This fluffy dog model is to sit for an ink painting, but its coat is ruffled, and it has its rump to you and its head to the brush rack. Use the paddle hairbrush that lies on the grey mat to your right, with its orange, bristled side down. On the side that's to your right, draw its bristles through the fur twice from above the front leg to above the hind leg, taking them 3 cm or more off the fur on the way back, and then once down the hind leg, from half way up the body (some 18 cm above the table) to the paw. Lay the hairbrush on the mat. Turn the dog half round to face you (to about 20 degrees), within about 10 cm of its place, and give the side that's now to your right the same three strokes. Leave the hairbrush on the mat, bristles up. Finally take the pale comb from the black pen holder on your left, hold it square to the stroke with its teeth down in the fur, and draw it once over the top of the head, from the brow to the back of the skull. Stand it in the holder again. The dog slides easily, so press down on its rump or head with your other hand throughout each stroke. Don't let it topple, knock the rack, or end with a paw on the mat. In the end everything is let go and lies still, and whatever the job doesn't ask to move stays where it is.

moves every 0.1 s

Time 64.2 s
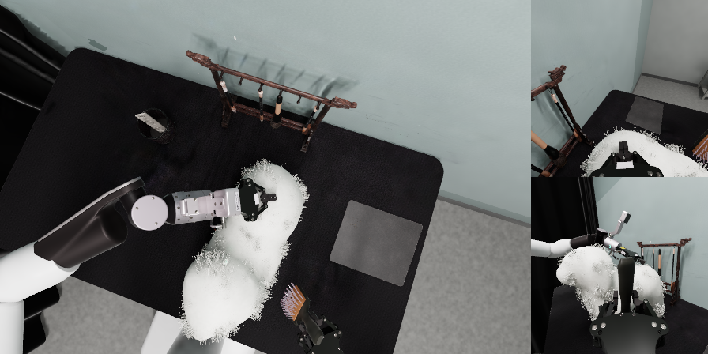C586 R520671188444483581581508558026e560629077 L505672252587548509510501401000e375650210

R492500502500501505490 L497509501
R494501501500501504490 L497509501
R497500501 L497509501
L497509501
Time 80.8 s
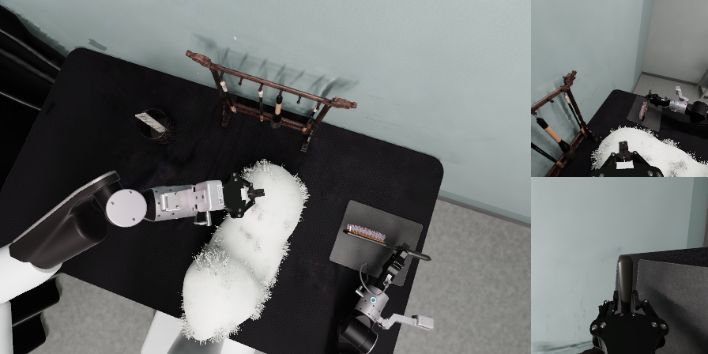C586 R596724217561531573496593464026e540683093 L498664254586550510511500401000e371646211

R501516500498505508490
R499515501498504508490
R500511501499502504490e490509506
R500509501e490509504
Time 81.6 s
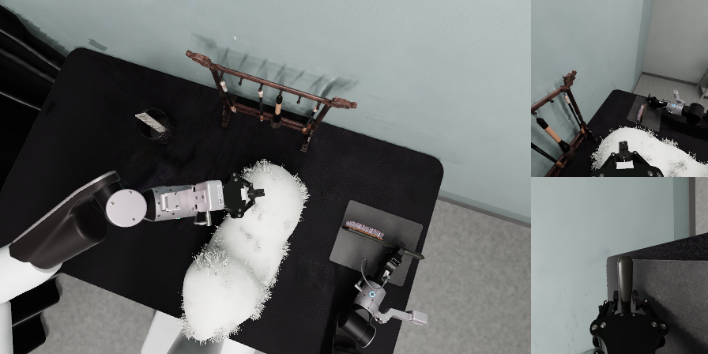C586 R596732217562538569486592462026e536687096 L498664254586549510511500401000e371646211

R499506500
R499504501
R498503501
R498502501499500500520
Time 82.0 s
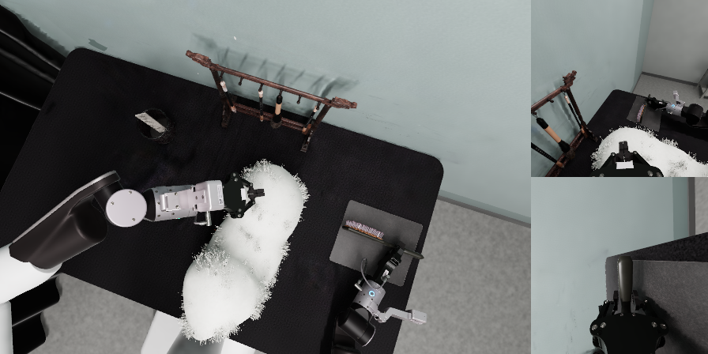C586 R596733217562538569485592463026e536687097 L498664254586549510511500401000e371646211

R498501501499500500520
R498501501500500500517
hold
hold
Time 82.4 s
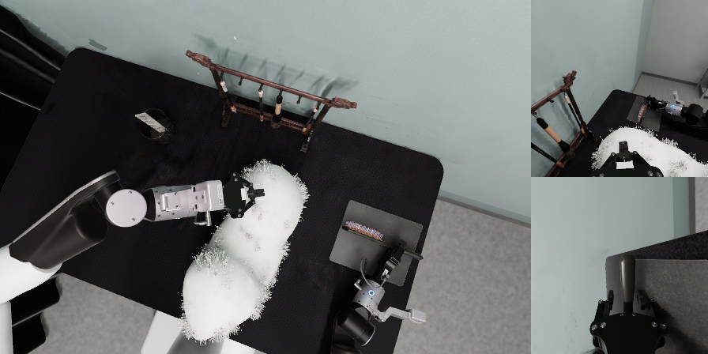C586 R596733217562538569485592463044e536687097 L498664254586549510511500401000e371646211

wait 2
R500501499497499502500
R500502499495498503500
R500502500491496507500
R499502500488495510500
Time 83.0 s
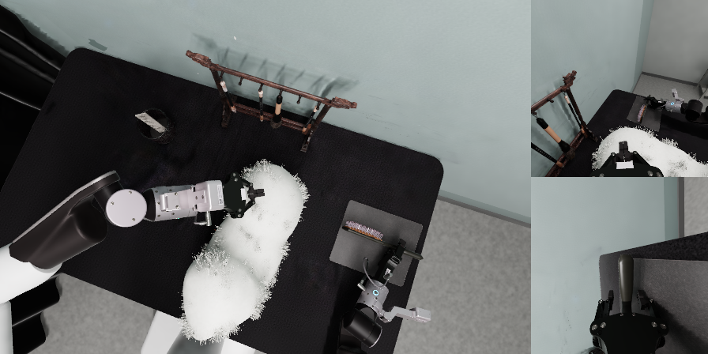C586 R596734217556549567480586453044e539685098 L498664254586549510511500401000e371646211

R500500500486495511500e512490508
R500499500486495511500e509492512
R501498501486495511500
R502498501486495511500
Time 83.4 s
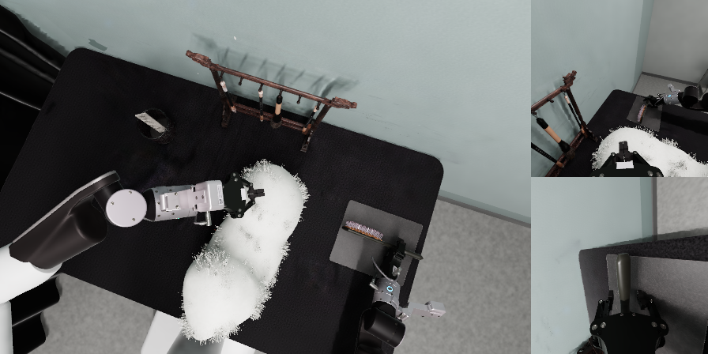C586 R594736217541571557471570434044e544681103 L498664254586549510511500401000e371646211

R503497501486495511500
R503497502487495510500e503493529
R503496502487495510500e500493534
R501496505487495512500
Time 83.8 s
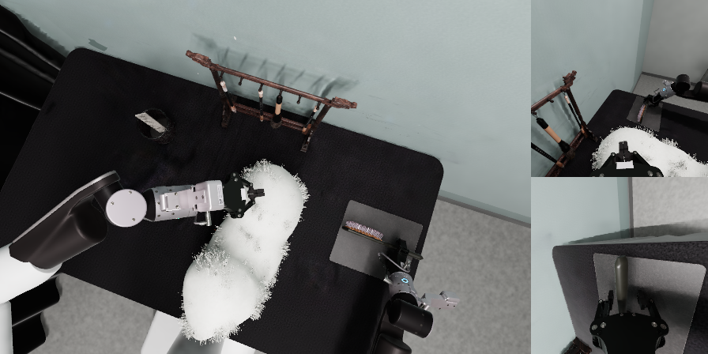C586 R594737215523588542467548419044e546677114 L498664254586549510511500401000e371646211

R502494505489496510496
R503493506491496508500
R502495504495498505468
R502495504498500502470
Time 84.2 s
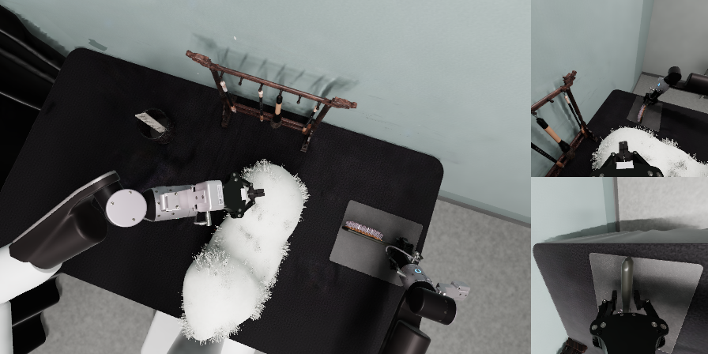C586 R595736216513594532467535412025e547671124 L498664254586549510511500401000e371646211

R500498502499500501470
R500499502500499501483
R500498502501499500488
R500498502501500500489e497503501
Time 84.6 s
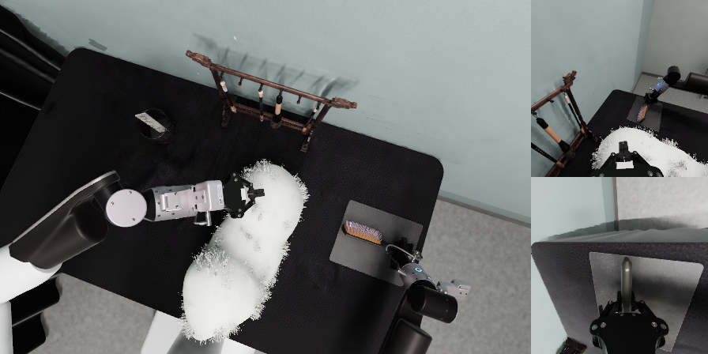C586 R594736216512594532467534412013e547671125 L498664254586549510511500401000e371646211

R501499501500500500488e497503502
hold
hold
hold
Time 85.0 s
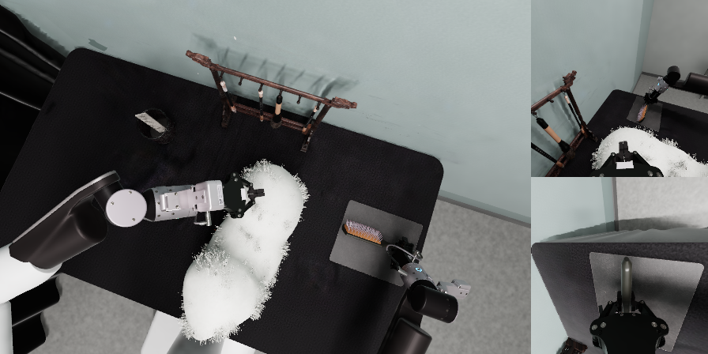C586 R594736216512594532467534412013e547671126 L498664254586549510511500401000e371646211

hold
hold
hold
hold
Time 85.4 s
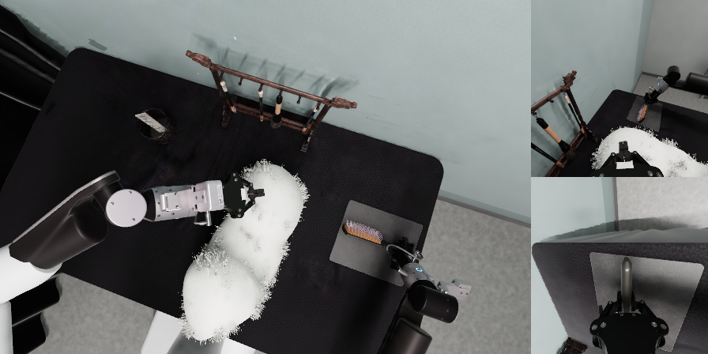C586 R595736216512594532467534412013e546672125 L498664254586549510511500401000e371645211

R500500500503500499490 L498500502500499501514
R499500499507500498490 L495500503500499502505
R499502495512501496490 L489500505499498502500
R500504493515501494490 L485501507499498502500
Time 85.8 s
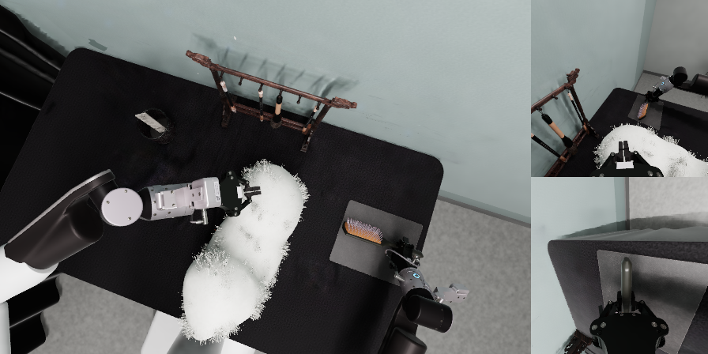C586 R595734218516588545469548418013e546676117 L495663255585551511513500401001e370645211

R498506490516500494490 L483502508499498503505
R497506490516500494490e484523460 L483501508499498503506
R498506490516500494490e480523464 L483501508499497503507
R495506492517500495490 L483502508499497503505
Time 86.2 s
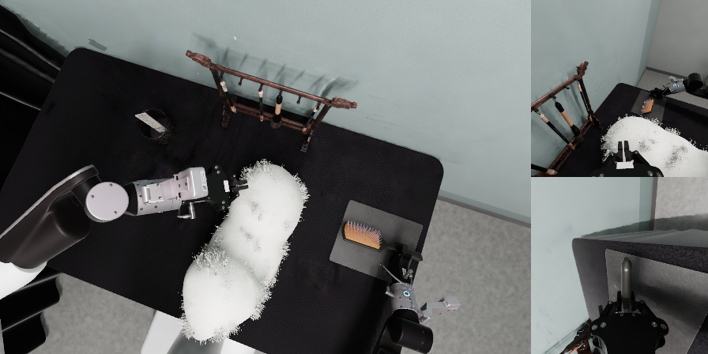C586 R595734216524572565475570433013e541683103 L489664259583555513516499401004e366643210

R496506492513500495490 L483501508499497503505
R497506492510500496490 L483500508499497503500
R498504495506500498529 L483500507499498503500
R499504496502500500529 L483501508499498502500
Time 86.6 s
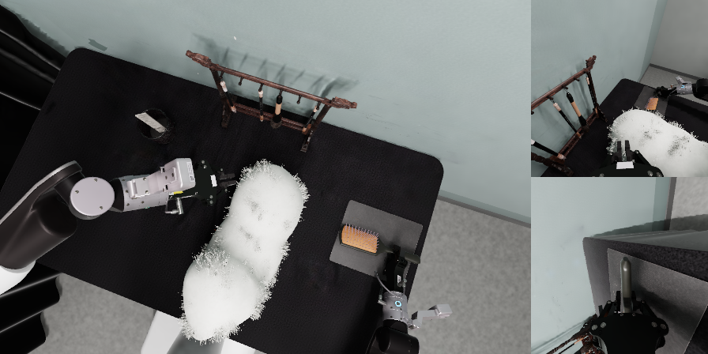C586 R594736214528562574478579442026e537686095 L482664262580558515520498402007e363642209

R499502498499500501524e495504502 L483502509499497503500
R499501498497500501506e496503504 L482503509499497503500
R497502496491500503500 L482501509499497503505
R497502493487500505500 L481502509499497503505
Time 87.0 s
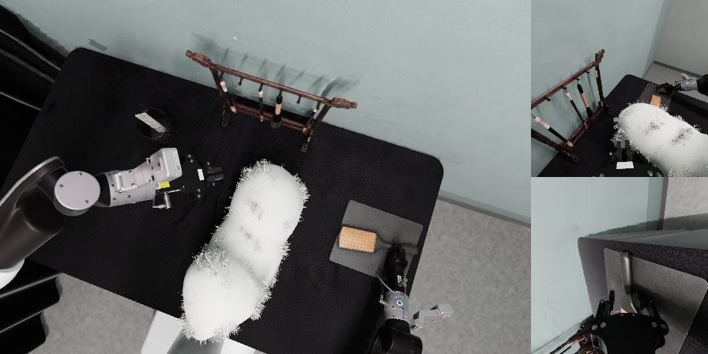C586 R593736213525569568475573436040e537686097 L475664265577561517523497403009e360640208

R496498491487500505500 L482502509499497503506
R496495490488500504500 L482502509499497503500
R496486489491500503500 L482502509499497503500
R496478489494500502500e502498500 L482502509499497503500
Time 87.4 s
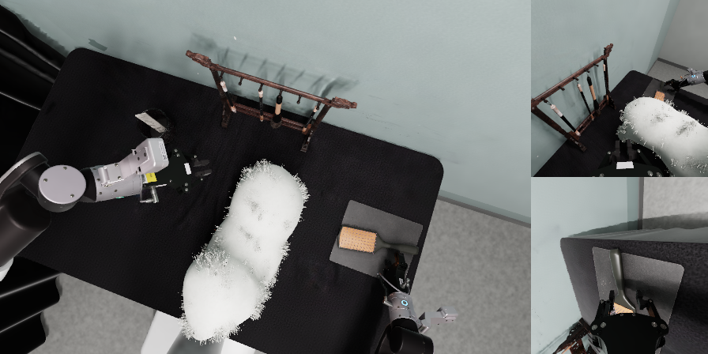C586 R591733208521580556471560425040e540684099 L468664268574564519527497404014e358639207

R496470488498499500500e500500494 L483502509499497503500
R494466490501498499500 L483501509499497503500
R496478492 L489501506
R492481499501495496500 L488501506500498502505
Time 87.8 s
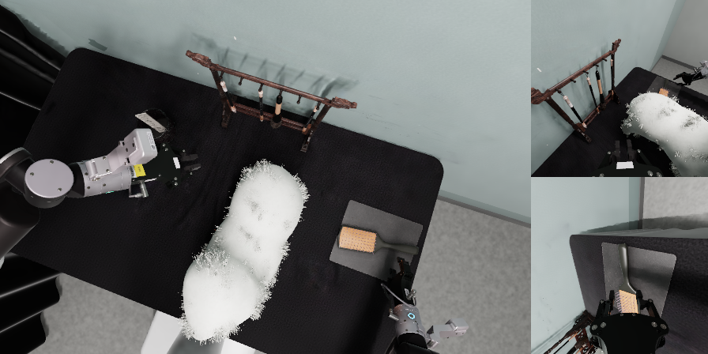C586 R589722205520580557474560424040e541683096 L463664271572566521530497405014e356637207

R485478504502491493500 L485503507499498503505
R480475509504487491500 L482502509499497503506e494489498
R479477511505485490500 L482502509499497503500e494489498
R479479511505484490494 L481501510499497504500
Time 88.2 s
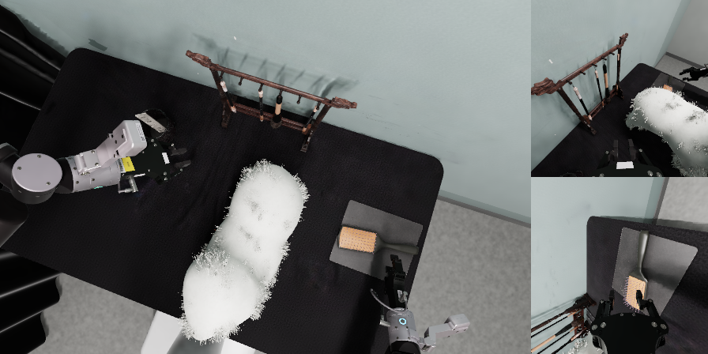C586 R581712209518573565496567426040e542682093 L457665274569570522533497406020e354634206

R478479511504484490494 L481501509499497503500
R478479512504485489494 L482501509499497503500
R477479513504484489500 L481502509499497503500
R477480512504484490495 L483503509499497503506
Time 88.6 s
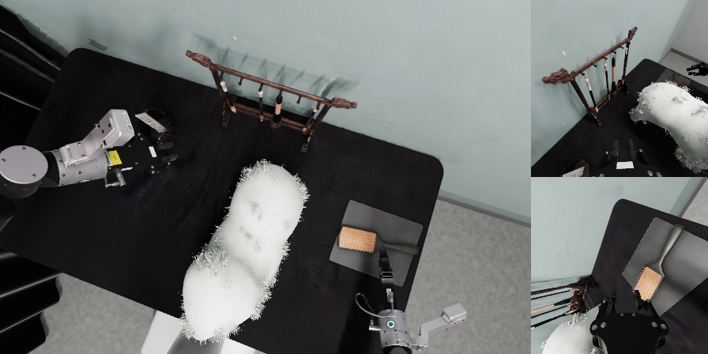C586 R572703215513567573523570432033e544679091 L450665277565572523537497407021e352632205

R478479512504485490500 L483504510499497503506
R478477513505485490500 L484506510499497503506
R477477513505484490500 L484507510499497503500
R478478513505484490495 L484509510499497503500e499492499
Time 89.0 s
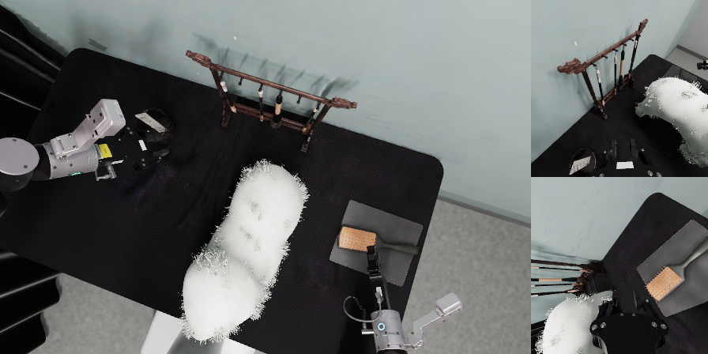C586 R563694220505560580547569445029e547676091 L444667281561575525540497409027e352631205

R478477513505484489495 L484509510499497503500e499492499
R478477513505485489495 L483508511499497504500
R478477513505485490500 L484508510499497503500
R478477513504484490500 L485508510499497503505
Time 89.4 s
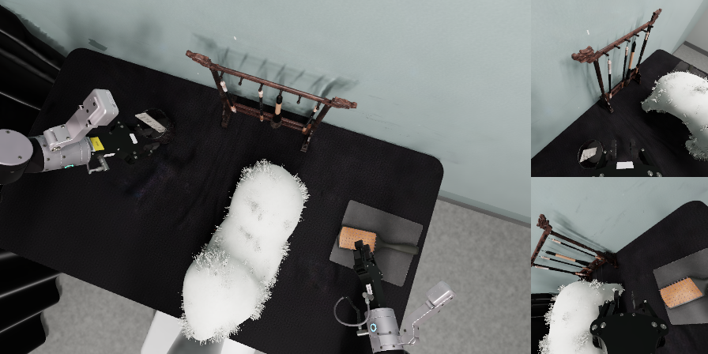C586 R554685225495554584568564463024e549673094 L438670285557578526544497410028e351629205

R479477514504484490500 L485509509498497503505
R479477514505485490494 L485508510498497503506
R478477514506485490494 L487508509499498503500
R475481514505485490494 L488508509499498503500
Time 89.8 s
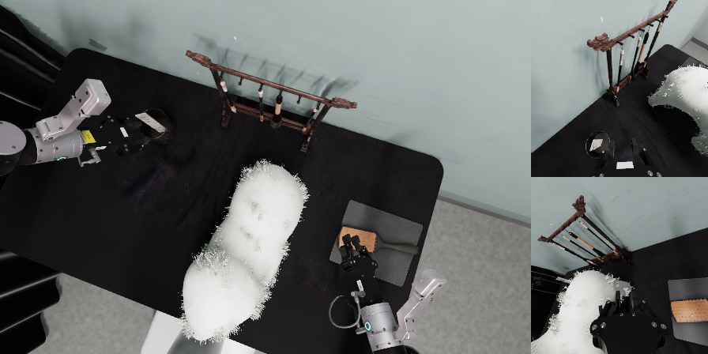C586 R545676231483550585582554484018e552670100 L431673289553580527548497412034e352628205

R474484515505485490500 L488509509499498503500
R471486516505484490500 L488509509499498503500
R471487516505484490500e510483517 L488508509499498503500
R471488516505484490495e511479517 L488508509499498503505
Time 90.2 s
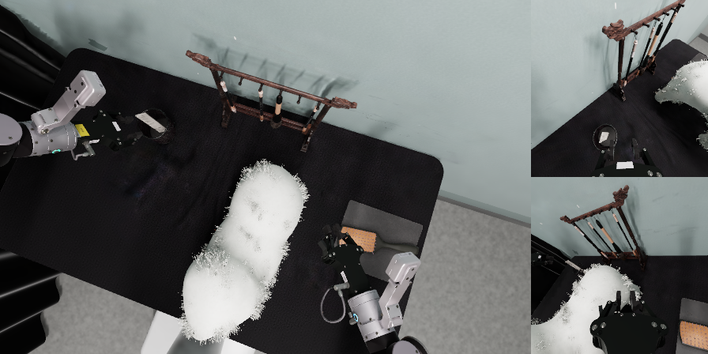C586 R533671237471547583590542508015e554667107 L425676293549583527551498414035e353628205

R474488515505485489495 L488508509499498503505
R473488516505485490495 L488508509499497503506
R471487516504484490500 L488508509499497503500
R471487516504484490500e505479525 L488509509499498503500e507493503
